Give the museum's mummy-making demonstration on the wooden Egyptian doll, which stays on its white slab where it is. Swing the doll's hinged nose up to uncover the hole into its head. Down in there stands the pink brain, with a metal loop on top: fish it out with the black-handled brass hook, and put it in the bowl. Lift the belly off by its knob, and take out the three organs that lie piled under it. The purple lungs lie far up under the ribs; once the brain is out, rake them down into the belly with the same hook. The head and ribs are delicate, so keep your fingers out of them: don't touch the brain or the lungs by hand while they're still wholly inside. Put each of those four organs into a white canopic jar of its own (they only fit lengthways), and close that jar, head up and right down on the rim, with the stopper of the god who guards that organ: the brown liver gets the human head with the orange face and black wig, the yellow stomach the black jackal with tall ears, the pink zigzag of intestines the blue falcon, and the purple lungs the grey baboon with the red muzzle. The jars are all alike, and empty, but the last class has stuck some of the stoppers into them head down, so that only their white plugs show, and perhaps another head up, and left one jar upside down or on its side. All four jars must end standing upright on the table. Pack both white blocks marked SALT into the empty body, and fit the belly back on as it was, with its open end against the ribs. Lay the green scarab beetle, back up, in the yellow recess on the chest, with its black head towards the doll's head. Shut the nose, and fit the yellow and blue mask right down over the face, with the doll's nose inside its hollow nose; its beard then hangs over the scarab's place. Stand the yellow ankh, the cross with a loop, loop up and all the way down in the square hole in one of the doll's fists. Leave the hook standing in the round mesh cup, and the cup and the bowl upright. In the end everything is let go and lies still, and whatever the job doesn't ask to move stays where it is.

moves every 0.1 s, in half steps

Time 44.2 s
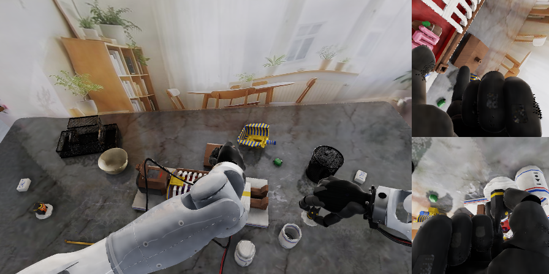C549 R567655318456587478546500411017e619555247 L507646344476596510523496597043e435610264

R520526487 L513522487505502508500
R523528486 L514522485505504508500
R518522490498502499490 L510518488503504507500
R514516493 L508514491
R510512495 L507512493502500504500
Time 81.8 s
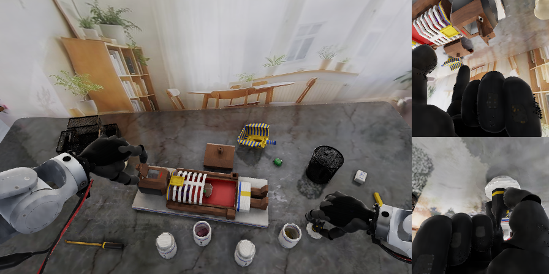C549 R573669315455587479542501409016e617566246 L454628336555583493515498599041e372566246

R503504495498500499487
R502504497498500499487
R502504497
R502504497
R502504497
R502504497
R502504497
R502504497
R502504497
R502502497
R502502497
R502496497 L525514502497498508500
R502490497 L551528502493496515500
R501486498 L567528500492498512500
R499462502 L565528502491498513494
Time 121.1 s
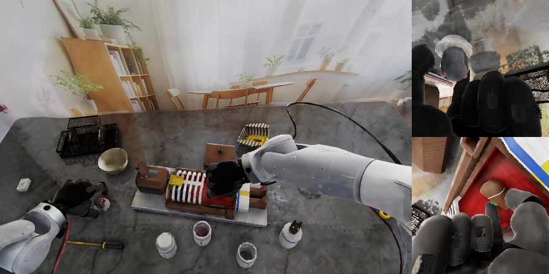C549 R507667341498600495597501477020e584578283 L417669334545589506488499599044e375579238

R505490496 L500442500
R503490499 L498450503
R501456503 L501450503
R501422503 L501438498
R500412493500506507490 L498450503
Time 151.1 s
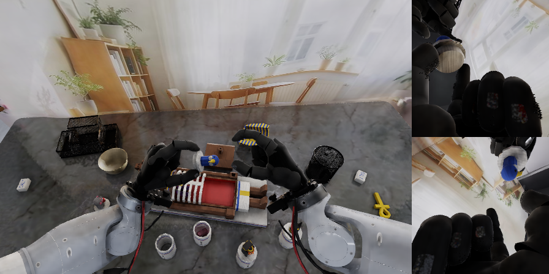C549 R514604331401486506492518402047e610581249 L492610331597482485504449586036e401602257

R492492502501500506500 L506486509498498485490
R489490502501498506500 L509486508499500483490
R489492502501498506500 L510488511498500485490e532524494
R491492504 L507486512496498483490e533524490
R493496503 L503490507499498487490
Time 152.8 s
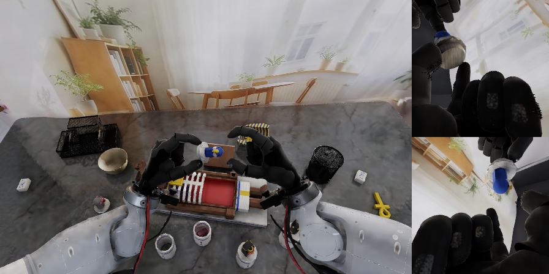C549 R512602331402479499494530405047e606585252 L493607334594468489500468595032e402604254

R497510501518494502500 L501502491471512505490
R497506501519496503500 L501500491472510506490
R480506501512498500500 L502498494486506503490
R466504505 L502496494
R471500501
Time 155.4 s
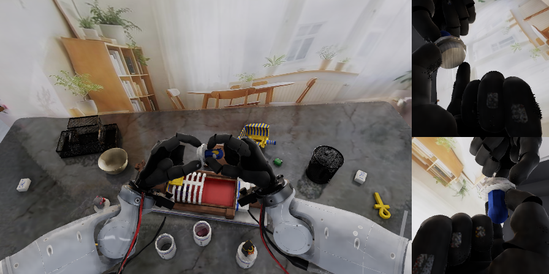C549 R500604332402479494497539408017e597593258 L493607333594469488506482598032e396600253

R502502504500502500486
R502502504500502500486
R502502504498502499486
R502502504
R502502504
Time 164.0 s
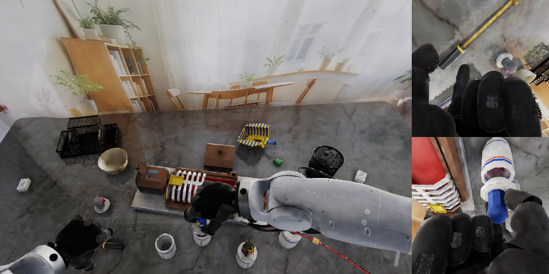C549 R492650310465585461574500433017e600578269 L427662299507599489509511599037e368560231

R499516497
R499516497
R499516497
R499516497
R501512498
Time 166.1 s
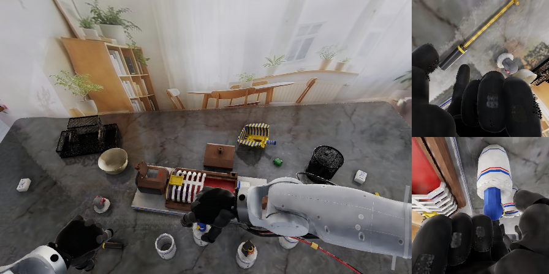C549 R492653309465585460574499433036e599580269 L427663299508599489509510599037e369561231

R500446507 L501522498
R500456507 L498518499
R501464506 L498514499
R500468504 L498512499
R502474504 L500510500
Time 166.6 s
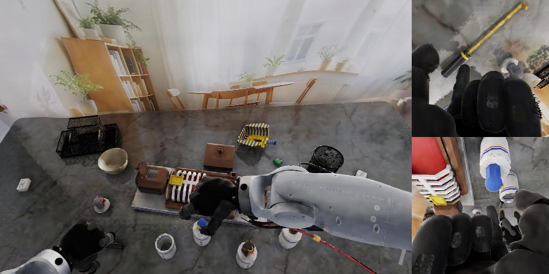C549 R492644309465585461574500433036e602576268 L427667298508599489509511599037e369564232

R501478503 L500508500
R502480504 L500506500
R500482504 L500506500
R501488506
R501494503 L500508500
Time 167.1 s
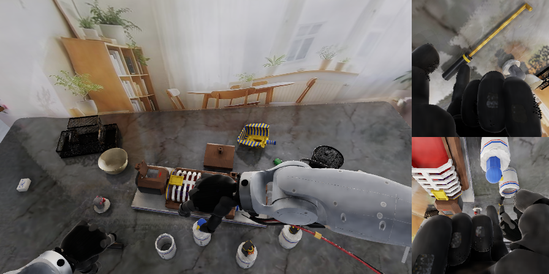C549 R492641309465585461574500433036e602575268 L427668298508599489509511599037e370565233

R501498503 L500512500
L498508499
hold
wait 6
L498502506
L499502513
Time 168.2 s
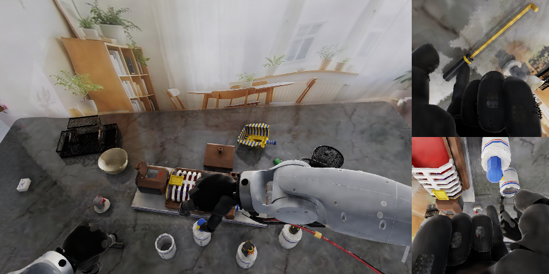C549 R492640310465585461574500433036e603575268 L427670299508599489509510599037e370566233

L500502519
L501504520
L502496511
L501488503
L501472517
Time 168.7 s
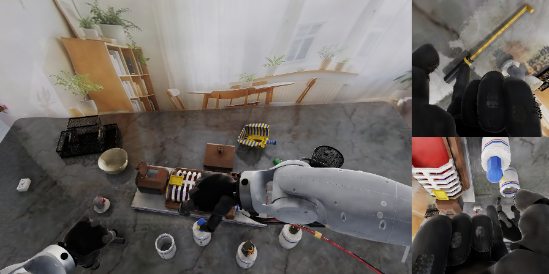C549 R492640310465585461574500433036e603575268 L427669301507599488509512599037e370567234

L507458538
L509466534
L508484517
L507494504
L505494503
L507494504
L507494504
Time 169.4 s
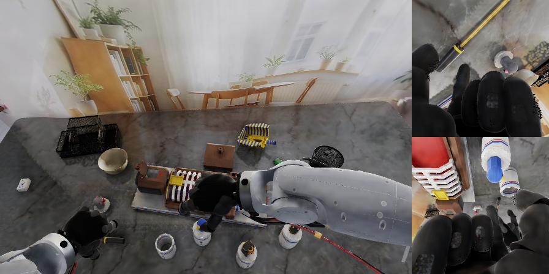C549 R492640310465585461574500433036e603575268 L427665305507599488509511599037e370565234

L505496503
L503498502
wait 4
L499512494
L497524486
L495528485
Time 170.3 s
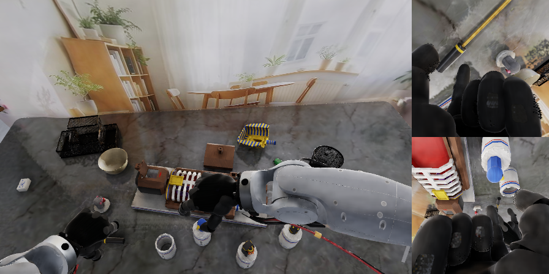C549 R492640310465585461574500433036e603575268 L428667305508599489509510599037e370566234

L495524492
L497518498
L496518495
L498512499
L498506503
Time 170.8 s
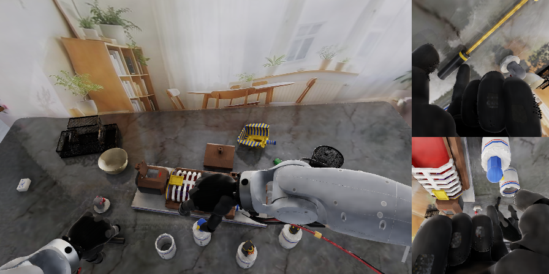C549 R492640310465585461574500433036e603575268 L428670305508599489509510599037e371569235

L497504508
L496504510
L496504510
L496502510
L497494508
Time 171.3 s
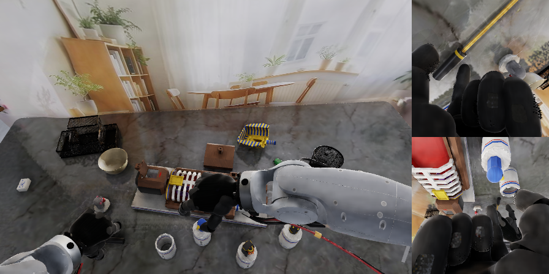C549 R492640310465585461574500433036e603575268 L428670307508599489510510599037e371569235

L497488508
L497464508
L497444508
L499460509
L501488503
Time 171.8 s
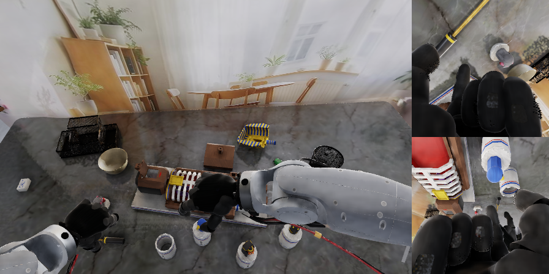C549 R492640310465585461574500433036e603575268 L428662309508599489509510599037e370565235

L498502496
L497502498
L497502498
L497502498
L497502498
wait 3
L497516482
L498528470
L498530466
L501518479
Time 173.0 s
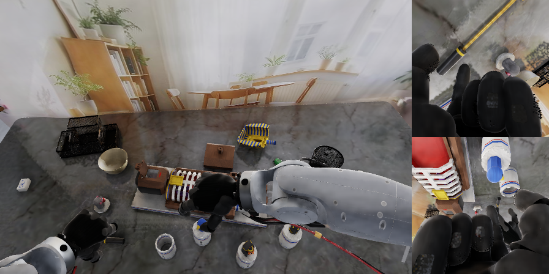C549 R492640310465585461574500433036e603575268 L427666304507599489509511599037e370566234

L501516491
L502516501
L502516501
L502514501
L502508504
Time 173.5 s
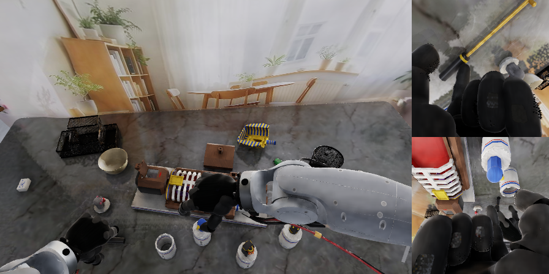C549 R492640310465585461574500433036e603575268 L427670304508599489509510599037e370568234

L501506506
L500506507
L502508508
L502508508
L501508506
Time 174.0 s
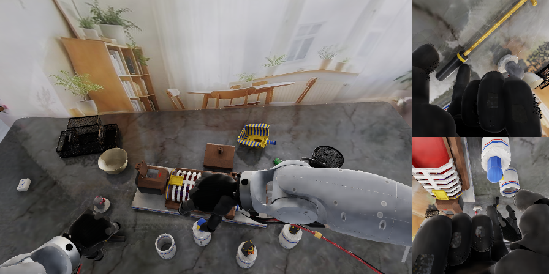C549 R492640310465585461574500433036e603575268 L428670306508599490509510599037e371569235

L501506503
L501504498
L502502501
hold
hold
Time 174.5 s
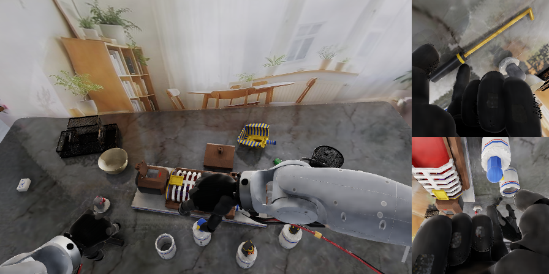C549 R492640310465585461574500433036e603575268 L427671306507599489509511599037e371570235

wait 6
L501498503
L503498507
L505502508507506497500
L506506509514514493500
L502512501513512494500
L501516498513512494500
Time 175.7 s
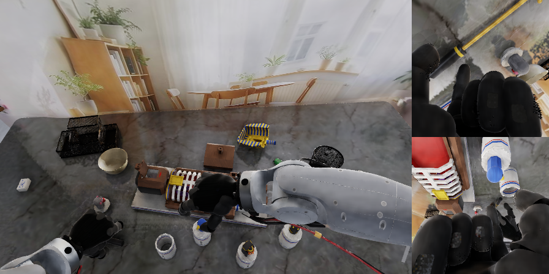C549 R492640310465585461574500433036e603575268 L429672309512599498518500598037e372571235

L506514502516514494500
L503514499513512494500
L499510497507506497500
L497506498
L499504497
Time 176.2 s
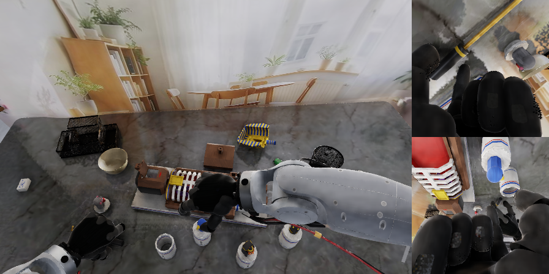C549 R492640310465585461574500433036e603575268 L430673309515599505525492597037e372573235

L499504497
L498504499
L498504499
L499504497
L499504497
L498504499493500503492
L498504499486500503492
L496506500492500502485
L493506503499500502488
L497506501500500500481
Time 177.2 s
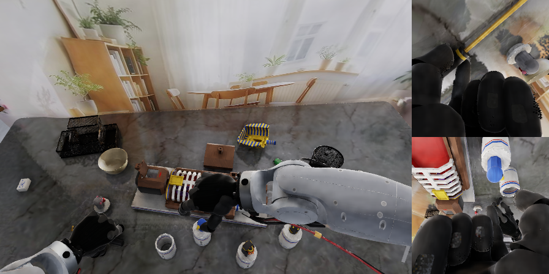C549 R492640310465585461574500433036e603575268 L430674309514599499525497597014e372573236

L499502497500500500485
L499502497499500502491
L499502497499500502491
L498502499500498500491
hold
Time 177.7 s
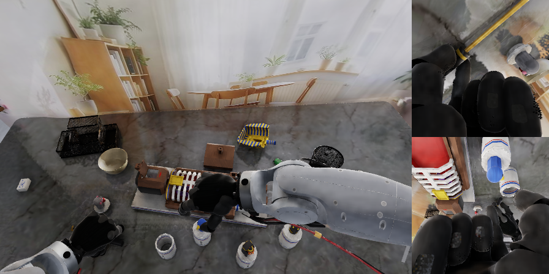C549 R492640310465585461574500433036e603575268 L430674309514599500525497597013e372573236

hold
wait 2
R500496504501500503500 L499492497
R499494509 L498482499
R500494512502500504500 L501454503
R498494511 L503430507
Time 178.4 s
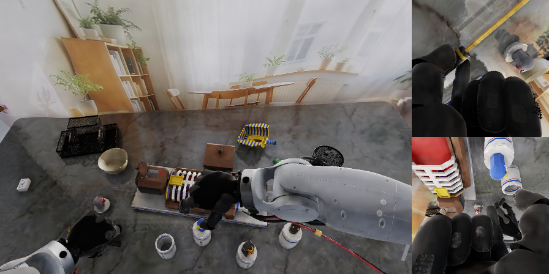C549 R492640311463585462574502433036e602575268 L430670308514599498524499597013e371569235

R499496509502500504500 L504436509
R499496509 L516440508505502492491
R499496509502498504500 L527434506505500484491
R498496506 L522448507505500489491
R499496509 L533456507509500482491
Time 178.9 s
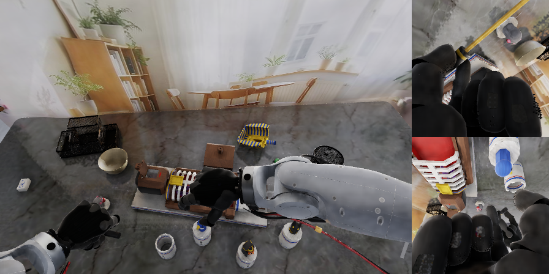C549 R492639313461584462575505434036e602575269 L434656309522597501524494597013e369562232

R498494511502500504500 L551456506511498471491
R499494509 L537470505508500479491
R499496509503500502500 L540470504508500479491
R499496509502498504500 L552460505509498470491
R498496506 L541468503507498478491
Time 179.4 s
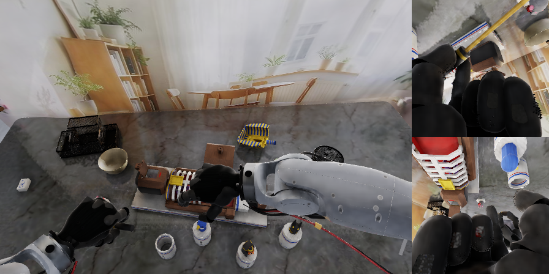C549 R491637315459583463575508434036e602575269 L445648309543590508519482596012e369564233

R499498509503500502500 L537468505508498479491
R498496511 L550458508512498470491
R500496507 L537470505508498479491
R499494509502500504500 L532470506507498478491
R498494511503498507500 L540456511509496468491
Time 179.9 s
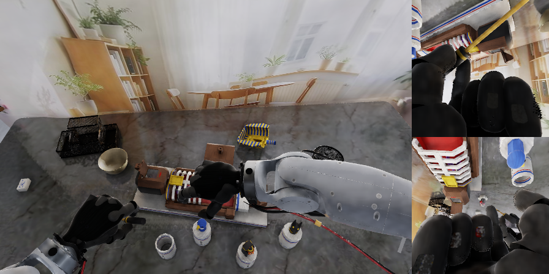C549 R491636316457583465575511435036e601575269 L455640310562577515512472595012e370568233

R500496512 L542448515511494464491
R498496511502500504500 L539448518510492466491
R497492512 L532448520508492465491
R498494511502498504500 L529446521508492465491
R497494512503498507500 L524448525508490465491
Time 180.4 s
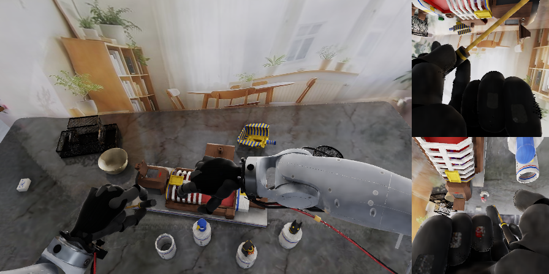C549 R490635319454582466575515436036e601575270 L463627315581553525494465593012e373575235

R499494513504500505500 L523450527508490465491
R500496512502500504500 L517454532505488465491
R498494511502498504500 L512458536504486467491
R499494513502498504500 L506462539504484467491
R499494513504500505500 L501466543503482466491
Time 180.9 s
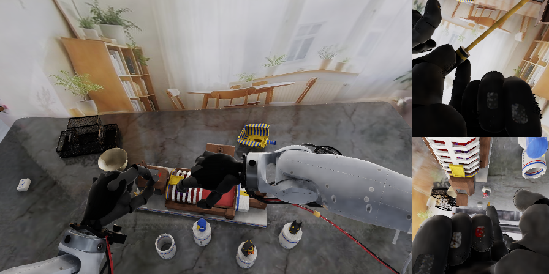C549 R490634322451581467575520437036e600576271 L467617323589525537472467590012e378585236

R499494513 L497472550499482468491
R498494511502500504500 L494476558498480470491
R498494511502498504500 L490486565497478472491
R498496511502498504500 L490494565495480478491
R499496509 L490494553498484485491
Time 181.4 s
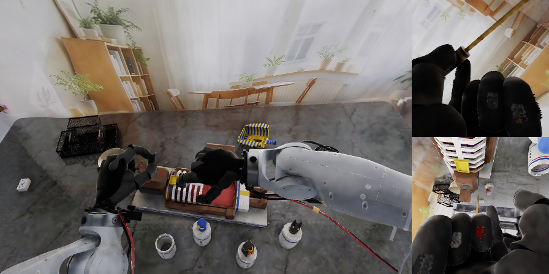C549 R489632324449580468575523438036e599576272 L465615337586506551450481585012e386595239

R500496507502500504500 L491494544498488489491
R498496506 L491498537496490491491
R500498504 L491496532500492493491
L493496526499492494491
L493496522499494494491
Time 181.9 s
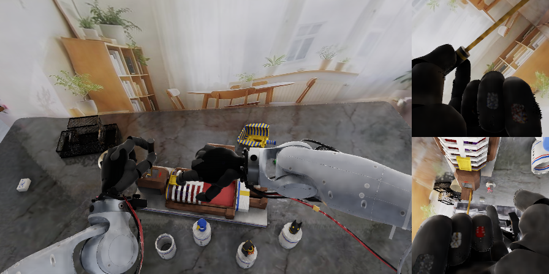C549 R489632325448579469575525438036e599576272 L463616345582502557443488581012e391599242

R499498502 L495494518500494496491
R498498503 L494496517499494497491
L494496517499496497491
R501498503502500501500 L495496518500496496491
L497494512
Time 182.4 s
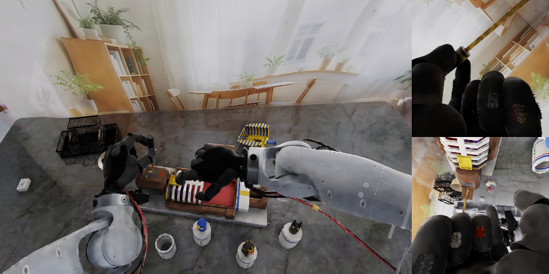C549 R489631325448579469575525439036e599576272 L463617348580501560440491580012e393601243

L498492506
L495492504
L495492504
L497494505
L498494503
L499494502
hold
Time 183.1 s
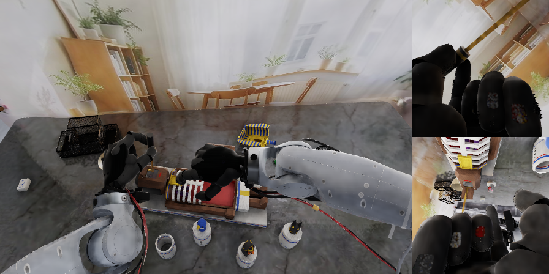C549 R489631326447579469575526439036e599576272 L463616349580500560440491579012e393601243

hold
hold
hold
L497510501500492500491
L497520501500484500491
L501538498498488499491
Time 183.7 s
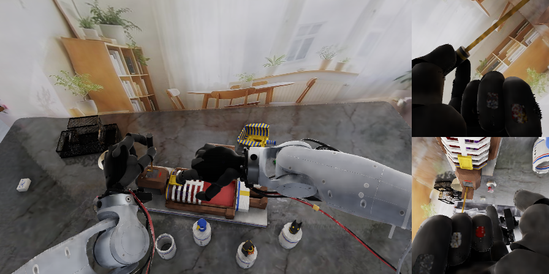C549 R489631326447579469575526439036e599576272 L462617349576499565435490575012e396603243

L502548497
L499554497
L499556497
L498540499e520516484
L498526499e515514484
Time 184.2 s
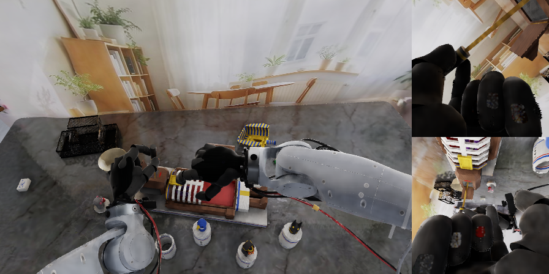C549 R489631326447579469575526439036e599576272 L462628349575499566434491575012e401607242

L490514501
L486506500
L483502501
L485502502
L493500500
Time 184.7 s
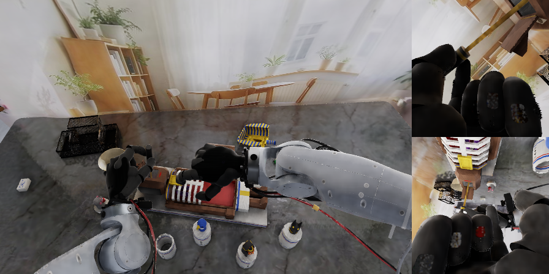C549 R489631326447579469575526439036e599576272 L459629349575499567434491574012e400607241

L497498498
L499494497
L500492500e500504488
L501490498e501504487
L499492497
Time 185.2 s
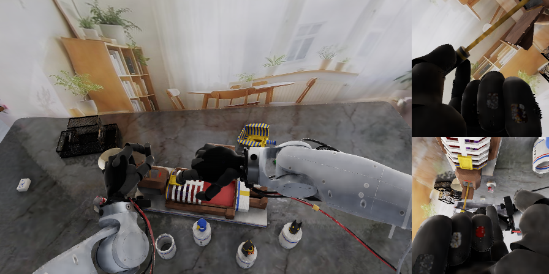C549 R489631326447579469575526439036e599576272 L459627349575499567434491574012e400607239

L507494497
L511496498501502503491
L517496496
L518496497500500504491
L518494497
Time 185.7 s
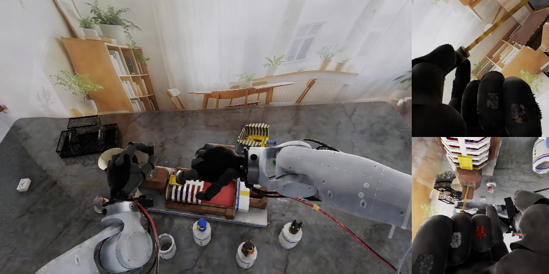C549 R489631326447579469575526439036e599576272 L461625349575501567434489574012e400608240

L517492496501502503491
L512484496
L508476498
L506470499501500503491
L503468499
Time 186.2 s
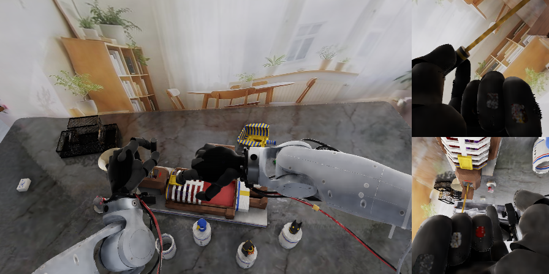C549 R489631326447579469575526439037e599576272 L464620348575503566434488574012e400607240

L503468499
L503468499501500503491
L504468500
L504468500501502503491
L511466498502502508491
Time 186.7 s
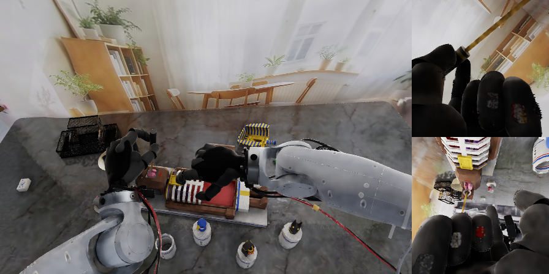C549 R489631326447579469575526439037e599576272 L465612349575505566435485574012e398606241

L517462496504500517491e500498504
L515476498502500511491e502502501
L506494499
hold
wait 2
L502486501
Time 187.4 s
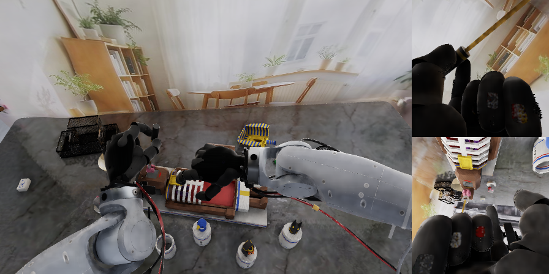C549 R489631326447579469575526439037e599576272 L467608348574509567436481574012e398605242

L502472501
L500450512
L499442521
L473450528
L447468530
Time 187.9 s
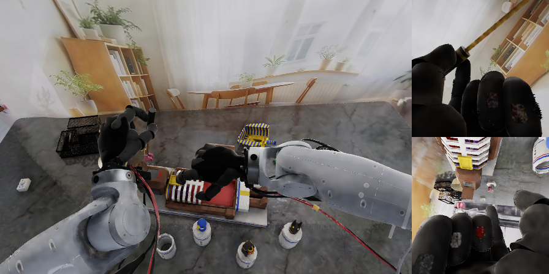C549 R489631326447579469575526439037e599576272 L464598352574508566436481574012e395603244

L455486521
L457494520
L443500525
L448498522
L450506523
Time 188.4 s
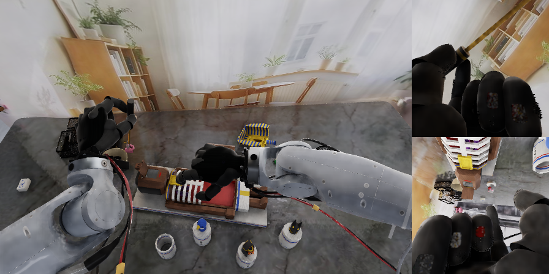C549 R489631326447579469575526439037e599576272 L452597358574508566436481574012e389597243

L442516527
L450514523
L455522521499500502491
L452534526
L455528521e502504494
